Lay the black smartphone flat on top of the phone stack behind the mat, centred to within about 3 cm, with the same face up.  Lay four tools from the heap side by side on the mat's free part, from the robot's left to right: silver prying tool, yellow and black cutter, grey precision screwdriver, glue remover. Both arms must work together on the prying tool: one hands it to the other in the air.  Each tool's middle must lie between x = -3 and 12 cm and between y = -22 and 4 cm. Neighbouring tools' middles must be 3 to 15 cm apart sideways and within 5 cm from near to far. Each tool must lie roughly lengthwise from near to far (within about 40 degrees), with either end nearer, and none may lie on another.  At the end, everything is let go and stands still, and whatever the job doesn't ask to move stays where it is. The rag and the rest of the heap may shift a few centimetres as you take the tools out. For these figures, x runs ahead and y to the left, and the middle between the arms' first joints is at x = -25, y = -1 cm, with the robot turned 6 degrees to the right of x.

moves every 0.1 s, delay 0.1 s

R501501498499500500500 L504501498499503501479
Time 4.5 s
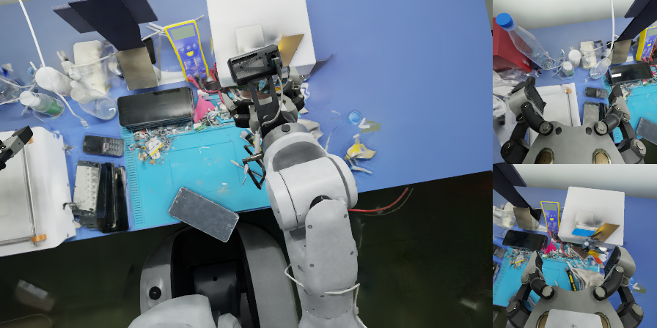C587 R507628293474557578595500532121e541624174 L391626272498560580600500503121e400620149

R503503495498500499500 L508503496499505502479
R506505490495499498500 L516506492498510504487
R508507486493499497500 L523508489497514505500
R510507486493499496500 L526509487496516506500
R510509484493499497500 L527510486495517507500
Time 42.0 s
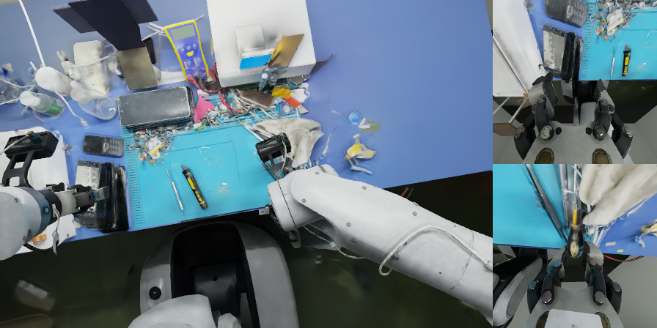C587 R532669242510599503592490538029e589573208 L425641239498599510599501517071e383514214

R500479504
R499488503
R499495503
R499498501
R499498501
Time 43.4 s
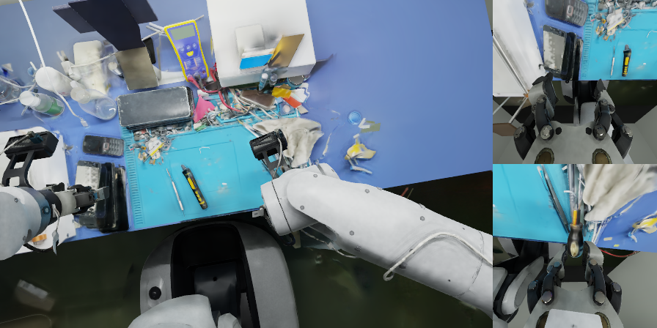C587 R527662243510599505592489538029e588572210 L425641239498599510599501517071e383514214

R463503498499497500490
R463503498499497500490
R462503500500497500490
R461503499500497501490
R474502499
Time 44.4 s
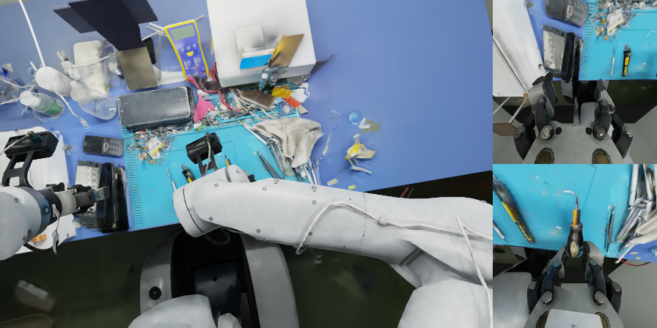C587 R498667243509599505589490544029e568589224 L425641239498599510599501517071e383514214

R498519500
R499516498
R500512497
R500508498
R500504499499500500515
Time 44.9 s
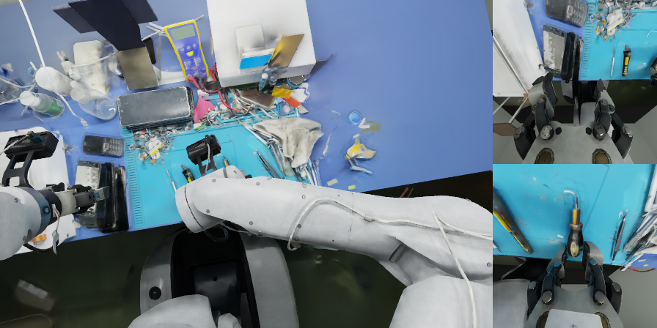C587 R497674243509599505589490544029e566591224 L425641239498599510599501517071e383514214

R500502499499500500515
R500502499500500500513e499497503
R500502498
hold
hold
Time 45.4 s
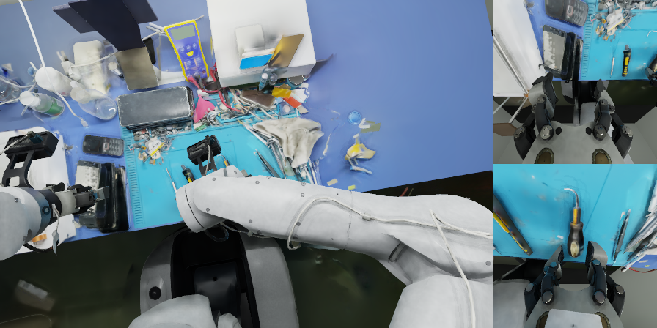C587 R497675243509599505589490544043e566591225 L425641239498599510599501517071e383514214

hold
R500495499
R500489500
R503479503
R506473505
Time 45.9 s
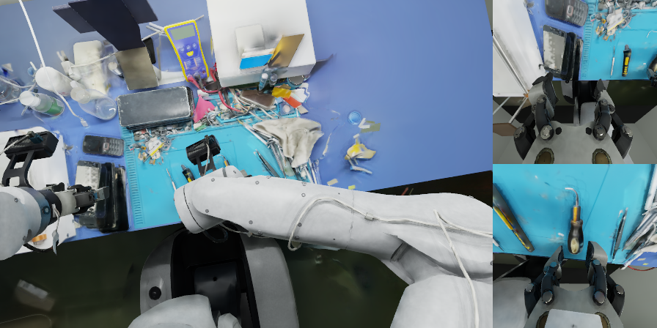C587 R497672242509599505589490544043e566589225 L425641239498599510599501517071e383514214

R515476513500502502475
R524482520499503503475
R520491515500503501485
R520494516500503501500
R524495518499502503500e518483492
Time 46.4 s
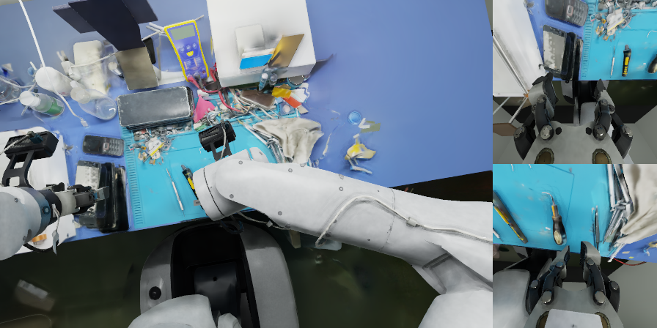C587 R504663247507600503590492542019e573583223 L425641239498599510599501517071e383514214

R527496520500503502500e518482492
R525496518500503501500
R520497514
R517497513500502501500
R513497510500502501500
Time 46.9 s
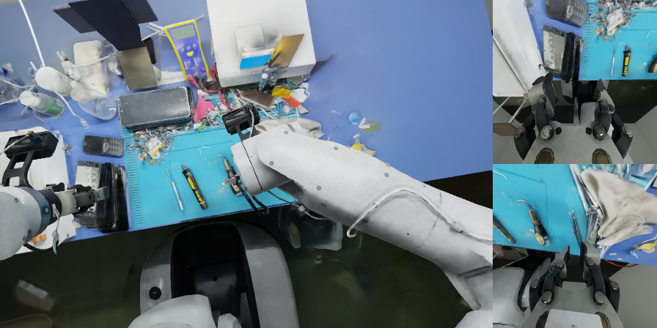C587 R514661255503600501591497541019e580577219 L425641239498599510599501517071e383514214

R511498509500502501500
R508499507
R507499506
R507498505500501501500e503491501
R507498506e504490501
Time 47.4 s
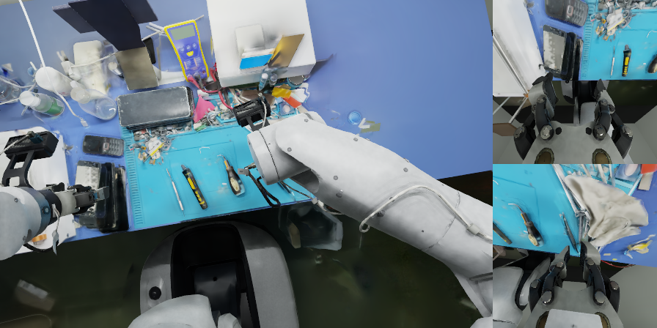C587 R519660258501600500592499539019e582576218 L425641239498599510599501517071e383514214

R509498507
R506499505500501500500
R503500502
hold
hold
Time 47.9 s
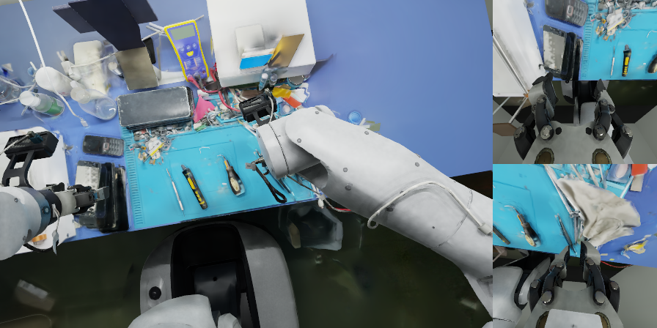C587 R521660260500600500592500539019e583573218 L425641239498599510599501517071e383514214

hold
R501505500
R502511499
R503521496499501500500
R502528494
R501527494
R500523495
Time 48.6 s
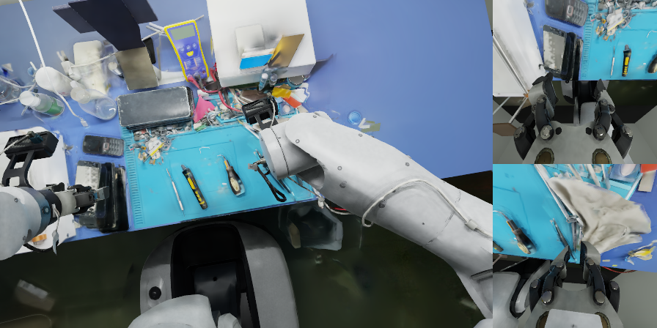C587 R522668259500600501593500537019e583576217 L425641239498599510599501517071e383514214

R500517498
R500513498
R500508498
R500506498
R500504499500501500482
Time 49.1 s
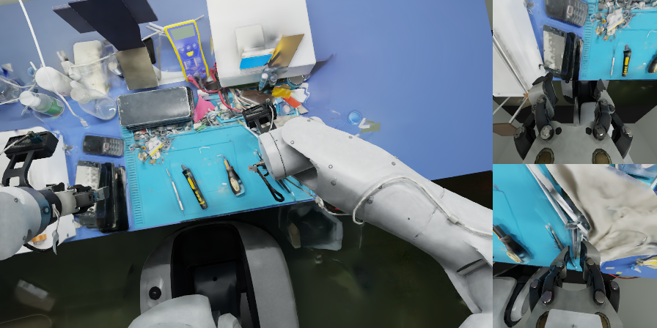C587 R522674259500600500593500537019e581578218 L425641239498599510599501517071e383514214

R499502499500501500482
R499501499500500500492
R499501499500500500492
R500501499500500500492
R500494498
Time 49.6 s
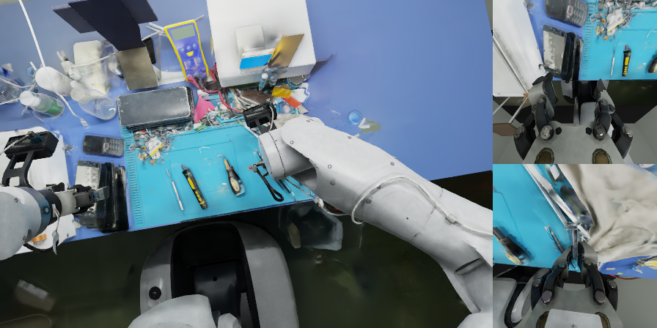C587 R522675259500600501593500536009e581578218 L425641239498599510599501517071e383514214

R500487498
R500478501
R499472503
R499475503
R499479502
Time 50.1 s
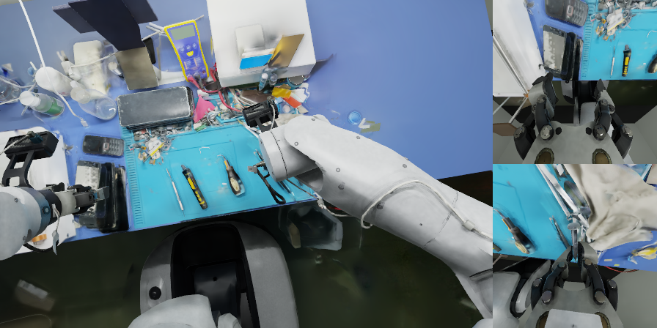C587 R522668258500600500593500537009e583576217 L425641239498599510599501517071e383514214

R500488501
R500495502
hold
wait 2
R493499498
R486500496500499501492
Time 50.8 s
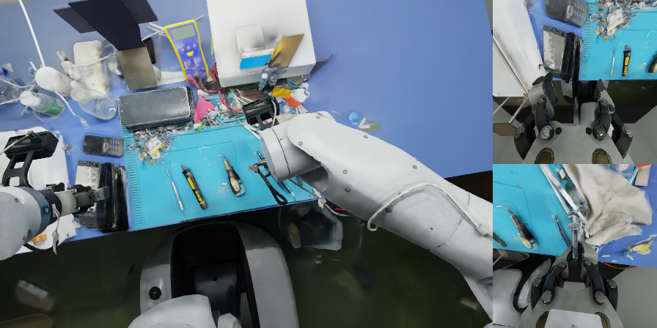C587 R522663259500600500593500536009e584574217 L425641239498599510599501517071e383514214

R474501492500497501492
R467502489
R469501489499497500492
R469501490499497500492
R466502490500497500492
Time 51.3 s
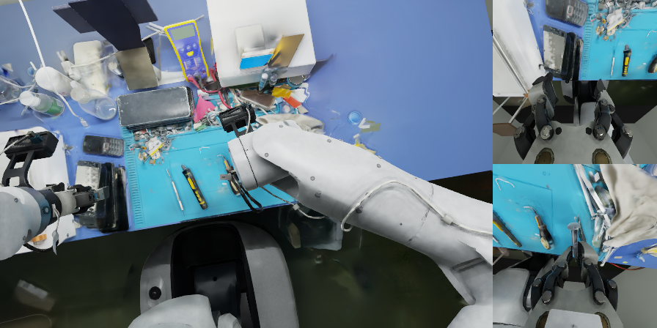C587 R510663255500600500592500539009e577578222 L425641239498599510599501517071e383514214

R466502490500497501492
R466502490
R466502489500498500492
R467502489500497500492
R468506490
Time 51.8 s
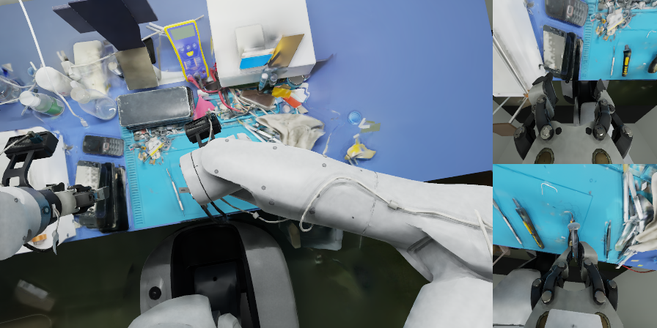C587 R493664250500600500591500542009e567583229 L425641239498599510599501517071e383514214

R467510491500498500492
R477517492
R488522495
R498522497
R500518498
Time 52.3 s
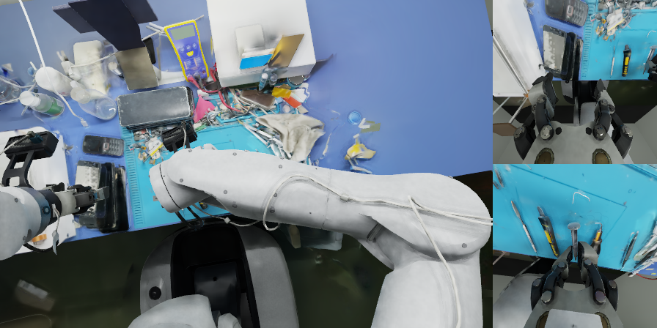C587 R482670248499600500590500544009e557588232 L425641239498599510599501517071e383514214

R500511499
R500507499
R500504499500499500514
R500502500500499500512
R500501500501500500509
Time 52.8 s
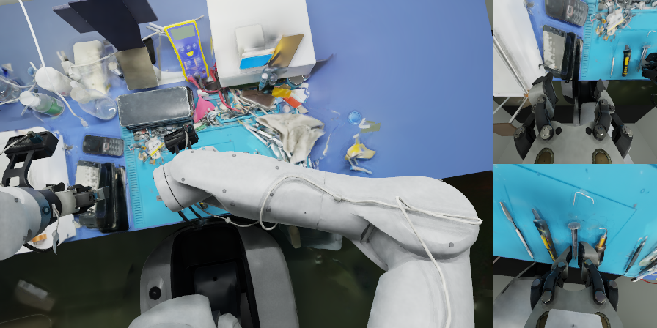C587 R482675247500600500590501544014e556590231 L425641239498599510599501517071e383514214

hold
hold
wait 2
R500494500
R500488500
R500474502
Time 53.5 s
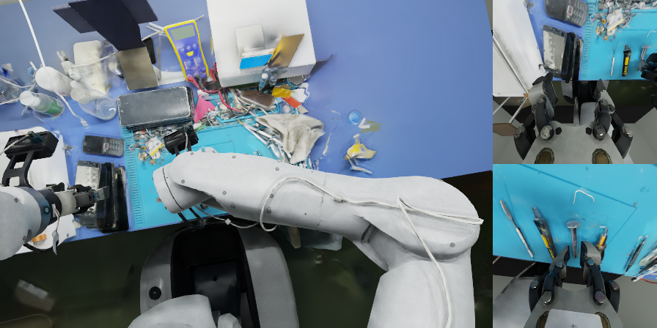C587 R482674247500600500590500544019e557590231 L425641239498599510599501517071e383514214

R501464503
R505457508505500503540
R508454511509500505540
R512454511511500505540
R513457508510501506532
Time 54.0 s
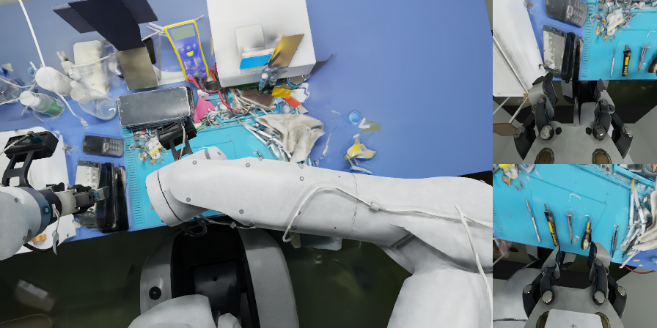C587 R485655250496600509589499545058e564584230 L425641239498599510599501517071e383514214

R510469505507501505520
R508479505505500503508
R504490502
R502496501
hold
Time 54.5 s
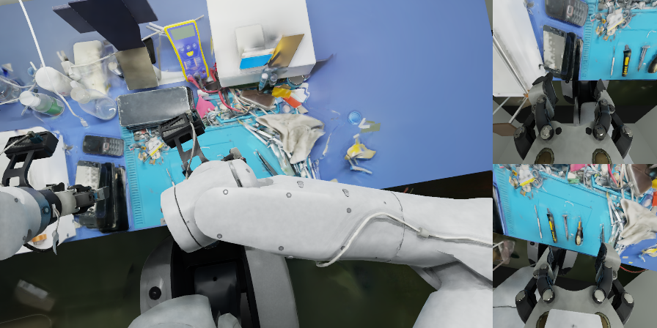C587 R489643252491598518590500544084e572583225 L425641239498599510599501517071e383514214

hold
hold
hold
hold
hold
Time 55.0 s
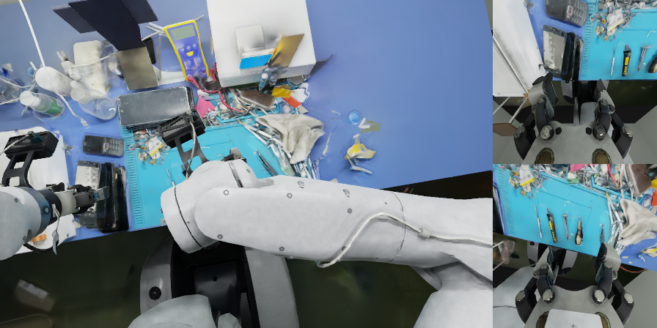C587 R489643252491598519590500545084e572583225 L425641239498599510599501517071e383514214

hold
hold
hold
hold
hold
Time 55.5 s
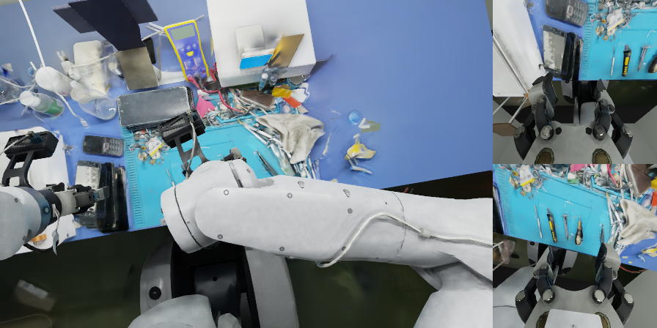C587 R489643252491598519590500545084e572583225 L425641239498599510599501517071e383514214

hold
hold
hold
hold
hold
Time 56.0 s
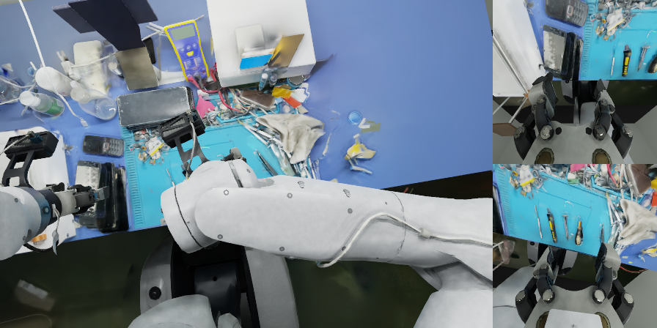C587 R489643252491598519590500545084e572583225 L425641239498599510599501517071e383514214

done
